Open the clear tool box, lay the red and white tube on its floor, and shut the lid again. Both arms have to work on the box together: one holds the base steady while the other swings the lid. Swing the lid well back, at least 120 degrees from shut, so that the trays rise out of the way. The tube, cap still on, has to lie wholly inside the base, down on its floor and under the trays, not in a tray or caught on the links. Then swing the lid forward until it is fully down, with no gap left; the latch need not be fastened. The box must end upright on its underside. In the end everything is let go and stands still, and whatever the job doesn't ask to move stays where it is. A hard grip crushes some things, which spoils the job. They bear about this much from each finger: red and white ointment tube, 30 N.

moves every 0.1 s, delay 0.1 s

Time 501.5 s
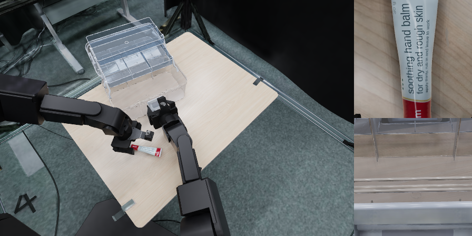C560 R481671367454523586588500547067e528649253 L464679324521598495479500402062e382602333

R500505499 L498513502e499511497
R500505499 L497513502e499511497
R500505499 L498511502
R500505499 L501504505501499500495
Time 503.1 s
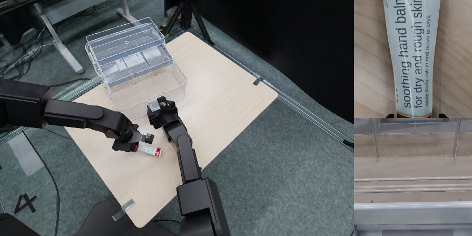C560 R481671367454523586588500547067e528649253 L463684324520598495479499402024e382605333

R500505499 L500500500500500500492
R500505499 L500500500500500500495
R500505499 L500500500500500500495
R500505499 L500500500500500500506
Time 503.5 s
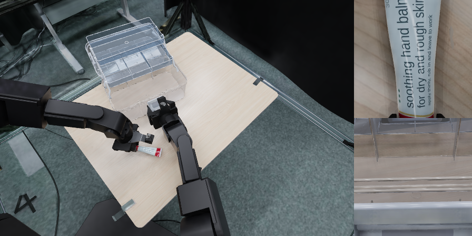C560 R481671367454523586588500547067e528649253 L463684324520598495479499402023e382605333

R500505499
R500505498
R500505499
R500505499
R500505499
R500505499
R500505499
R500505499 L496486500500498501500
R500505499 L492473500500496501500
R500505499 L488453498500495499500
R500505499 L486439502501493499500
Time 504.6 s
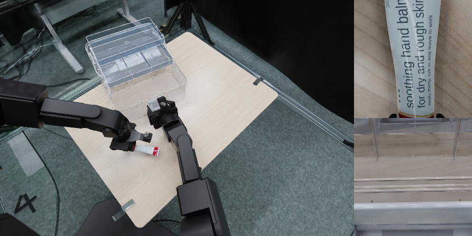C560 R481671367454523586588500547067e528649253 L459678323516599494486497401023e378602332

R500505499 L485436510502489499500
R500505499 L484444514502485500500
R500505499 L482458517502483501500
R500505499 L484465520502484501500
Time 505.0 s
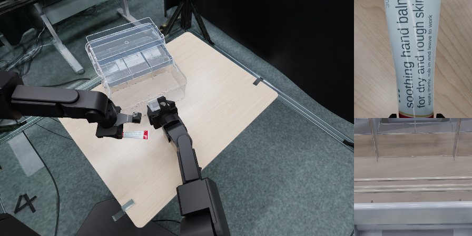C560 R481671367454523586588500547067e528649253 L451658329514599499509498400023e369593330

R500505499 L486473525501484502500
R500505499 L489477532501484501500
R500505499 L493484527501488501500
R500505499 L495490533502490501500e503481503
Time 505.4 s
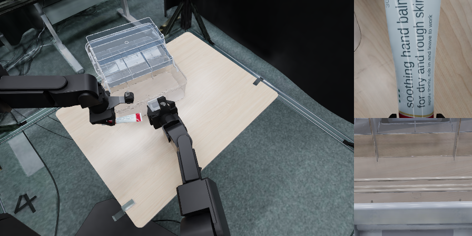C560 R481671367454523586588500547067e528649253 L447652338511599501529498404023e365589329

R500505499 L498494536501491501500e508481505
R500505499 L496495544502489503500
R500505499 L499499528500492502500
R500505499 L509501524500495501500
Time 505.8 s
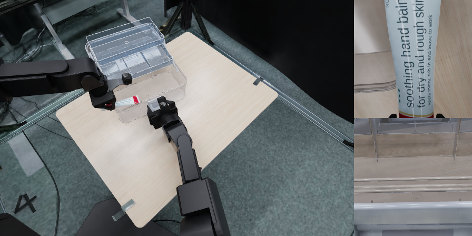C560 R481671367454523586588500547067e528649253 L445651352509600504542500409023e368585331

R500505499 L517500527500496501500
R500505499 L522500535500495501500e533489514
R500505499 L515498525501496500500e524485510
R500505499 L516498523502498501500
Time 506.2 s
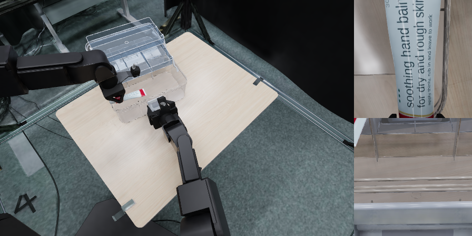C560 R481671367454523586588500547067e528649253 L453652361509600503546499411023e376585334

R500505499 L524500519
R500505499 L534502522
R500505499 L527500513
R500505499 L521505515501498501500
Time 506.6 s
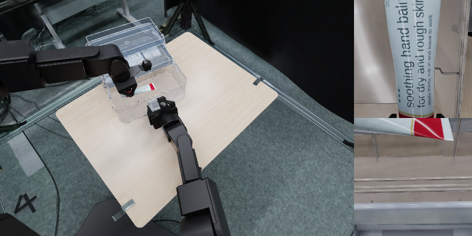C560 R481671367454523586588500547067e528649253 L463654366508600503545499411023e388584337

R500505499 L520511517e532497505
R500505499 L523514516e536498505
R500505499 L517521509
R500505498 L509526510501500501500
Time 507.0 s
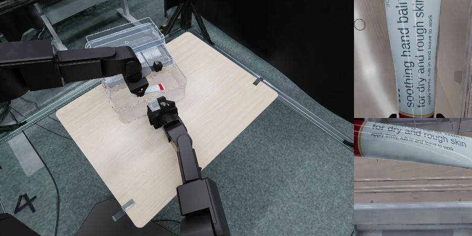C560 R481671367454523586588500547067e528649253 L471659371509600504546499411023e397586339

R500505499 L500521506
R500505499 L494527501499499504500
R500505499 L499526499
R500505499 L501525499
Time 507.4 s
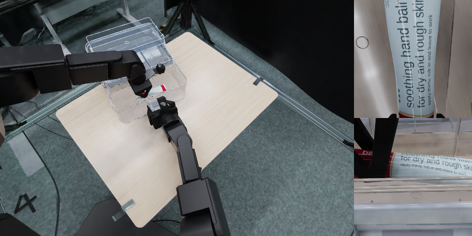C560 R481671367454523586588500547067e528649253 L470668373507600504547500412023e402589339

R500505499 L499522498499501502500
R500505499 L498517501
R500505499 L499514502
R500505499 L500511500500500502500
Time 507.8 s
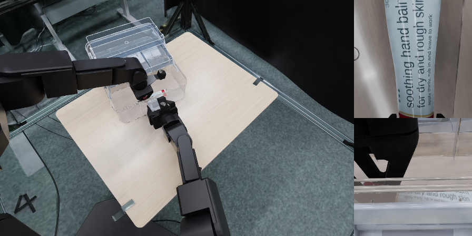C560 R481671367454523586588500547067e528649253 L470674374507600503547499412023e404593338

R500505499 L499510499
R500505499 L500509500
R500505499 L499510500
R500505499 L499510500
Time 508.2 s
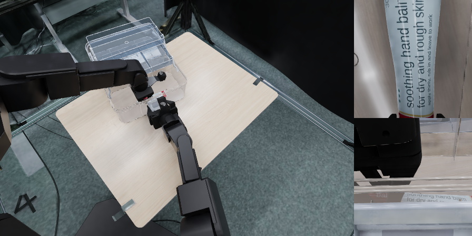C560 R481671367454523586588500547067e528649253 L470677374506600503548499412023e405594338

R500505499 L499510499
R500505499 L499507499
R500505499 L499505498
R500505499 L499505498
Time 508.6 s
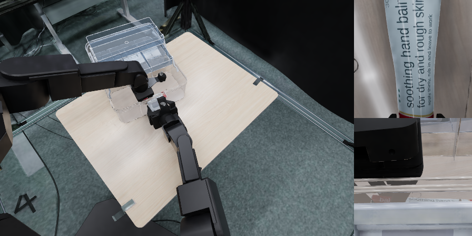C560 R481671367454523586588500547067e528649253 L470678374506600503547499412023e406595338

R500505499 L499505498
R500505499 L499504498
R500505499 L499504497
R500505499 L498503498
R500505499 L498503498
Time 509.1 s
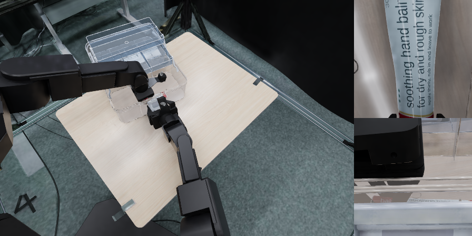C560 R481671367454523586588500547067e528649253 L470679374506600503547500412023e406595338

R500505499 L498503498
R500505499 L498503498
R500505499 L498503498499501501514
R500505499 L498503498499500501509
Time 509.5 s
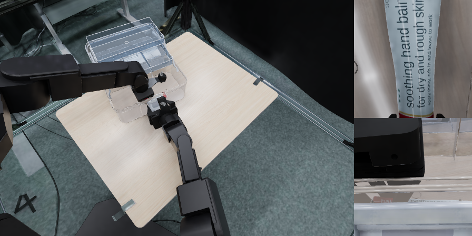C560 R481671367454523586588500547067e528649253 L470679375506600503547500412026e407595338

R500505499 L499502498499500501506
R500505499 L499502496
R500505499 L500502496
R500505499 L500502496
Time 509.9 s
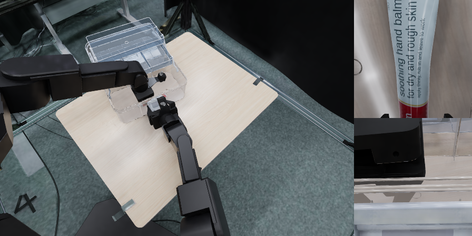C560 R481671367454523586588500547067e528649253 L470679375506600503548500412032e407595338

R501505499 L500488496
R500505499 L501475494
R501505499 L504453494501502498500
R501505499 L505436498502501496500
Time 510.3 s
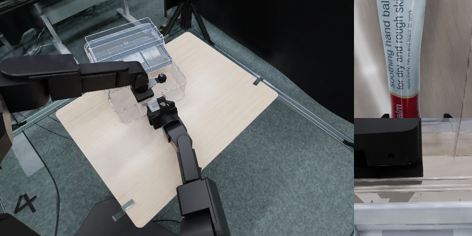C560 R480671366454523586588500547067e528649253 L468675372502600501547500412032e405592338

R501505499 L508425502503501494495
R501505499 L509425503503501493495
R501505499 L496432509507502492492
R501505499 L485437517511502491493
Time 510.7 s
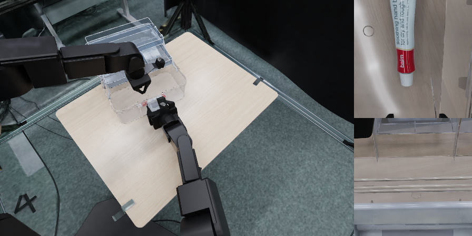C560 R480671366454523586588500547067e529649253 L469652372507600505546501411025e396581338

R501505499 L475451522512501492492
R501505499 L475462523512501492492
R501505499 L477469519511501493494
R501505499 L486475512507501495500
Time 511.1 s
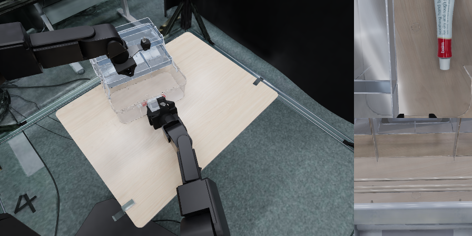C560 R480671366454523586588500547067e529649253 L458641381514597519545511411012e384575336

R501505499 L486472515508501494500
R501505499 L484469519511501493500
R501505499 L476466522512501492500
R501505499 L481472517509500494500
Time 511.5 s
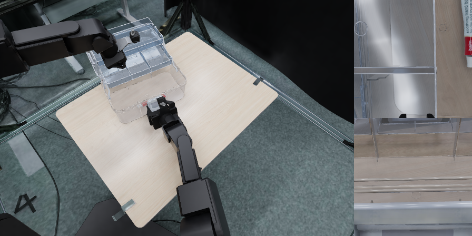C560 R480671366454523586588500547067e528649253 L451635387520593529543518412012e377574334

R501505499 L483477519507499495495
R501505499 L486478523507501495495
R501505499 L478476531508499494495
R501505499 L479477527507497495500
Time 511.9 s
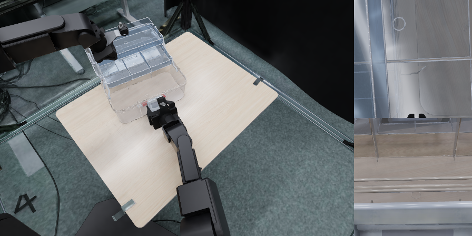C560 R480671366454523586588500547067e528649253 L445633393525590535541522412000e371573332

R501505499 L481489526504496497500
R501505499 L489500527502499498500
R501505499 L491502524e505508503
R501505499 L496510513501498499500e503512502
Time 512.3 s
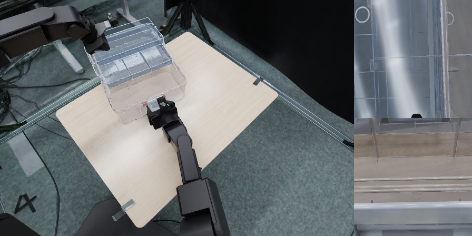C560 R480671366454523586588500547067e528649253 L438632403525589539544525414000e370574332

R501505499 L502521502500499497500
R501505499 L506515494
R501505499 L509506489
R501505499 L513498484
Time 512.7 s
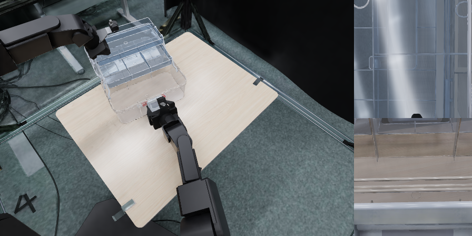C560 R480671366454523586588500547067e529649253 L439640402525588539546524415000e371577332

R501505499 L513499482
R501505499 L512497480
R501505499 L511494478
R501505500 L517493471499503499500
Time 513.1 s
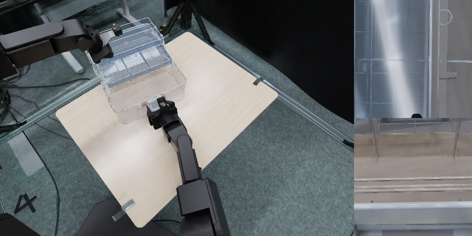C560 R480671366453523585588500548067e529649253 L441639398524588542548526417000e370578332

R501505500 L521492467499504499500
R502505500 L525493465500506499500
R502505500 L526494463502507500500
R502505501 L526498463503506502500e500508500
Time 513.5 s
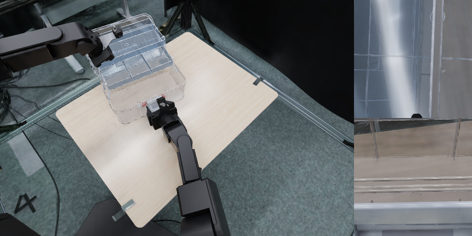C560 R480671366453523585588500548067e529649253 L444636391522587545550529418000e367578331

R501505500 L525500464504507502500e502509501
R501505501 L521504471501506500500
R502505500 L519505474500506500500
R501505500 L516506477501504501500
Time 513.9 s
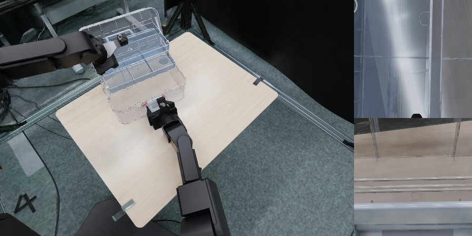C560 R480671366453523585588500548067e529649253 L448635384521585549548535419000e367579331

R501505500 L516507478501505502500
R501505501 L515506481499505501500
R501505500 L513506483499504500500
R501505500 L511507484500503501500
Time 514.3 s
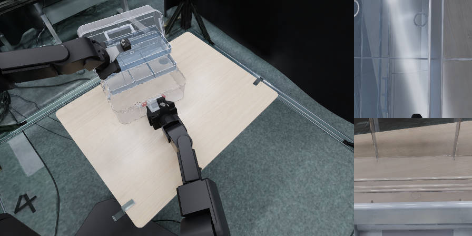C560 R480671366453523585588500548067e529649253 L450636381520584551547538420000e368580331

R501505501 L511507483501504501500
R501505500 L512507483500504501500
R501505500 L510505486499503501500
R501505500 L508502489499503501500
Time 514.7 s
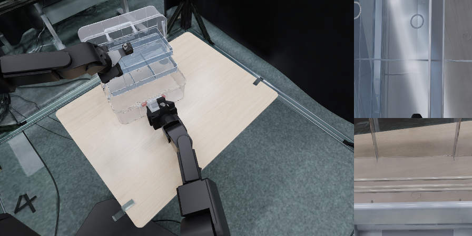C560 R480671366453523585588500548067e529649253 L452637378519583552545540420000e369581331

R501505500 L506500492
R502505500 L504499494
R501505500 L504499495
R501505500 L504499495
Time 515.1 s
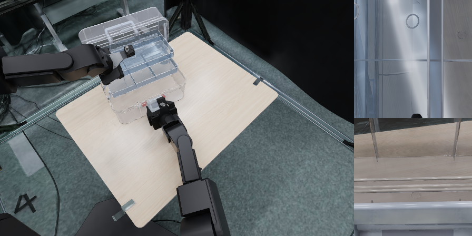C560 R480671366453523585588500548067e529649253 L452637378519583552544540420000e369581332

R502505500 L504499495
R502505500 L504499495
R501505500 L504499496
R502505501 L503499497
R502505500 L502499499
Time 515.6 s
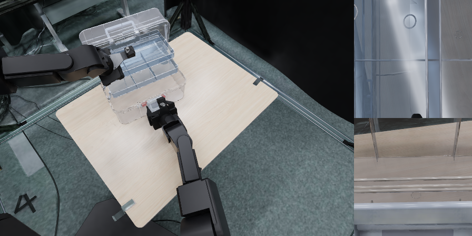C560 R480671366453523585588500548067e529649253 L453637377520583552543540419000e370581332

R501505500 L502499499
R501505500
R501505500
R501505500
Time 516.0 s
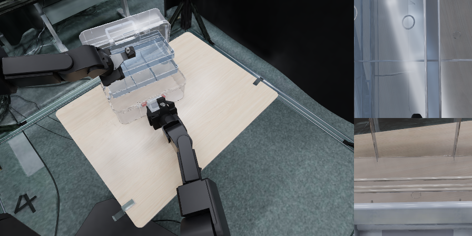C560 R480671366453523585588500548067e529649253 L453637376520583551543540419000e370581332

R501505500
R501505500
R501505500 L500490501
R501505500 L500480501
R502505500 L499467499505497496500
R501505501 L500454499511493492500
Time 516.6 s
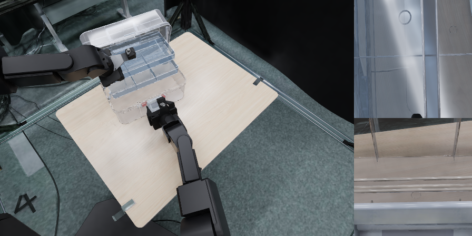C560 R480671366453523585588500548067e529649253 L453635375519584551544539419000e369580332

R501505500 L499464499509496494500
R501505500 L496470498510495494500
R502505500 L493469500513491493500
R501505500 L494467495514492492500
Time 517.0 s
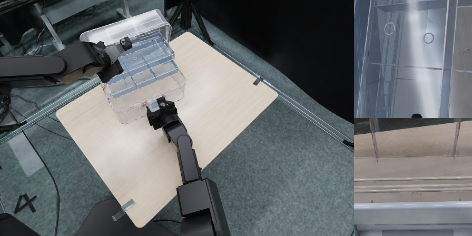C560 R480671366453523585588500548067e529649253 L454623373521573565555546430000e368579331

R501505500 L495465496515492491500
R501505501 L488468507511493493500
R501505500 L483469519508494495500
R501505500e503497502 L480473524507493496500
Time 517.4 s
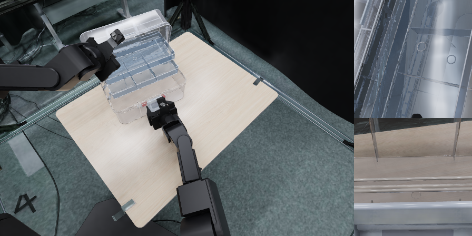C560 R480671366453523585588500548067e529649253 L453613373522560577564550442000e367578330

R501505500e504496502 L478476531505495497500
R502505500 L477481537502497499500
R504505500 L469480543500494499500
R504506500 L470489541501493498500
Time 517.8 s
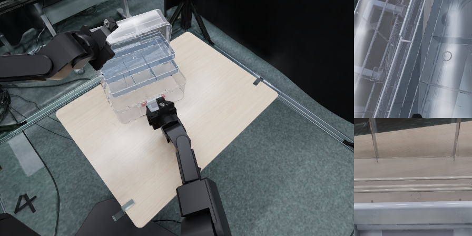C560 R480671366455523586588500547067e529649253 L448609383523559577564551442000e364576329

R504505500 L474501536502494498500
R504505500 L479516526500496500500
R504506500 L480523520500496500500e494515497
R504505500 L486523507500496500500e496516498
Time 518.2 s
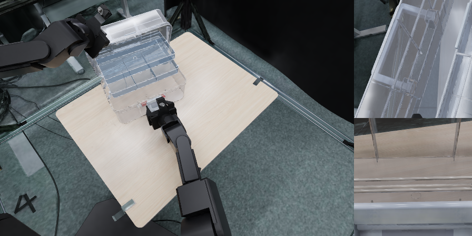C560 R480671366455523586588500547067e529649253 L445612391523557579565551444000e362577328

R504505500 L491517498501495500500
R504505500 L499515485501497501500
R504505500 L505520475501499501500
R504505500 L511524468500500501500
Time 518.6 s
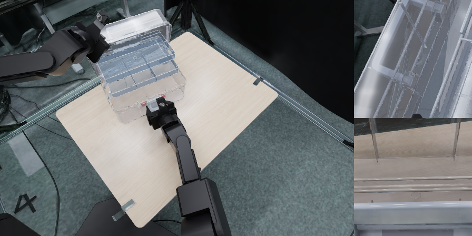C560 R480671366455523586588500547067e529649253 L444613388521551584570552451000e362582328

R504505500 L513528465500500502500
R504506500 L509525474
R504505500 L508528475499501502500
R504505500 L506527476501498501500e512521504
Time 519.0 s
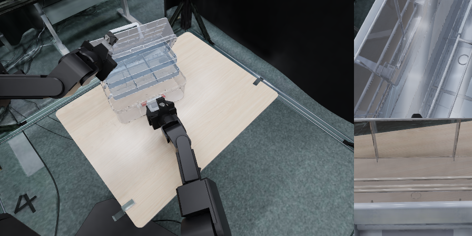C560 R480671366455523586588500547067e529649253 L450618378521547586571553453000e367586330

R504505500e507494503 L506529476500499502500e512521504
R504505500e507494504 L507533476499500502500
R503505500 L504529480502498501500
R504505500 L503529483
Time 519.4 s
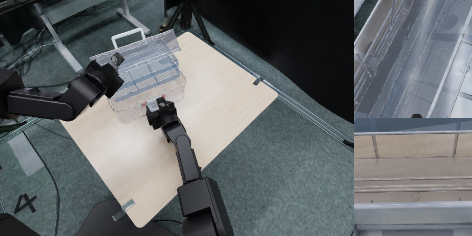C560 R480671366455523586588500547067e530648254 L454626368521543588572554456000e373594332

R504505500 L503534483500499502500
R504505500 L502532485503498501500
R504505500 L502532489
R504505500 L501531494501498502500
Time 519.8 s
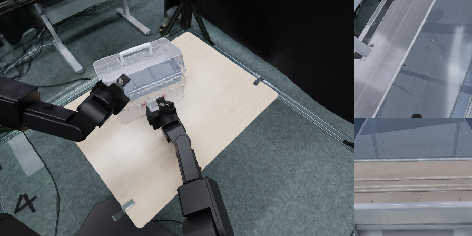C560 R480671366455523586589500547067e530648254 L458638359523542588571555455000e379602333

R504505500 L497526499504497501500
R504505500 L495528500503497502500
R504505500 L493528502502497503500
R504505500 L494521504503497502500
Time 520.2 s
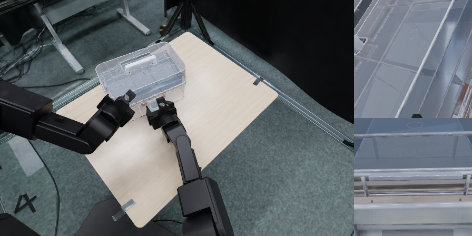C560 R480671366455523586589500547067e530648254 L459646356523539589572555458000e384610332

R504505500 L494521503502497502500e499518493
R504505500 L495515495501498502500e498518492
R504505500 L496507488
R504505500 L493493482501503500500
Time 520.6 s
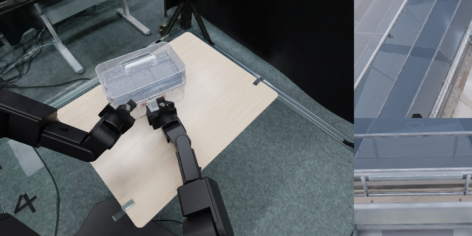C560 R480671366455523586589500547067e530648254 L458653353520538590571558460000e382615330

R504505500 L487487476501509499500
R504505500 L481490478500508500500e466499490
R504505500499500499522 L472492482499509502500e456492487
R504505500499500499522 L472487482499512500500
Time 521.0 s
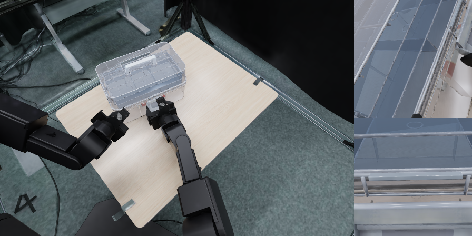C560 R480671366455523586588500547071e530648254 L456649343534538586565557449000e375613327

R504503501499500499516e506494504 L469483486500510501500
R503488495502500501508e510498495 L479491493500505501500
R505481486503499500506 L493495500
R511471478504500501509 L499497503
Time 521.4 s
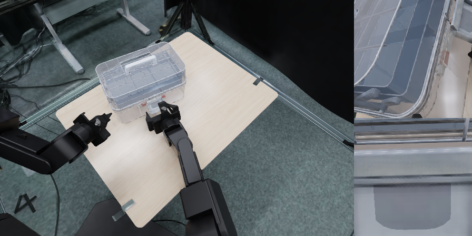C560 R483674363455527585588500547091e534648250 L448645339542538582560556443000e363609324

R508474473503500501506 L498498504
R503472477504499503500 L498498504
R499473490504499503500 L498498504
R500474493504499502505 L498498504
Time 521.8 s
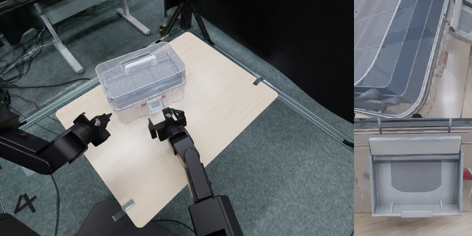C560 R486670353455528585588500547096e539650242 L448645339542538582560556443000e363609324

R500477492503500502505 L498498503
R502479491503500502500 L499500502
R501481492503500502500 L499500502
R500482494503500502500
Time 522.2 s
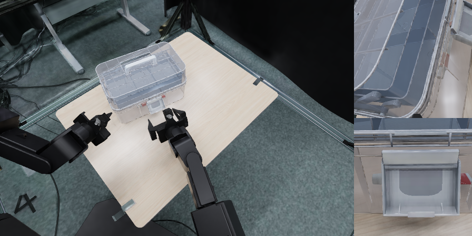C560 R487666350455527585588499547099e541651239 L448645339542538582560556443000e363608324

R501482495503500502500
R501484496
R501483496
R501483496502500502500
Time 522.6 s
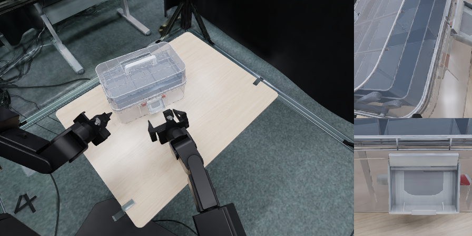C560 R488664348455527585588499547099e543651237 L448644339542538582560557443000e363608324

R500486497502500502500
R500488500502500502500
R499490501
R499490501502500502500
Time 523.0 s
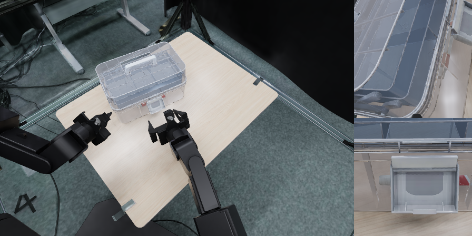C560 R488663347455527585588500547099e543651236 L448644339542538582560557443000e363608324

R499490501502501502500
R499490501502501502500
R498492500
R498495500
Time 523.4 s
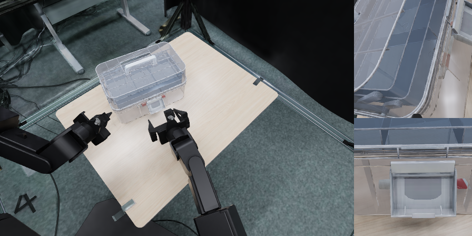C560 R488661347455526585588500547099e543651236 L448644339542538582560557443000e363608324

R499497500
hold
hold
hold
